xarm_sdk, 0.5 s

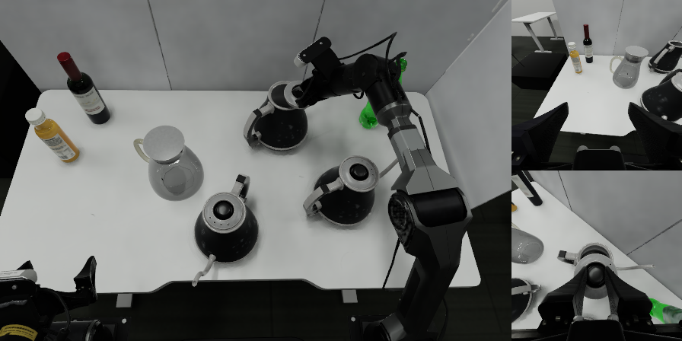R 522 -133 229, 46 45 -76, 70 -71 1, 29. L 113 316 235, 83 7 -55, 8 -100 1, 100. Camera -3 2 850, 45 -4 -89, 0 -100 4
right.set_servo_cartesian([522.4, -133.5, 228.9, 179.3, -40.3, 45.2])
right.set_gripper_position(245)
left.set_servo_cartesian([112.6, 316.3, 234.6, 179.4, -56.5, 5.3])
left.set_gripper_position(842)

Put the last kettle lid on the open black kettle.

right.set_servo_cartesian([547.8, -108.3, 211.8, 179.3, -40.2, 44.8])
right.set_gripper_position(163)
left.set_servo_cartesian([112.7, 316.2, 234.5, 179.4, -56.5, 5.3])
left.set_gripper_position(850)
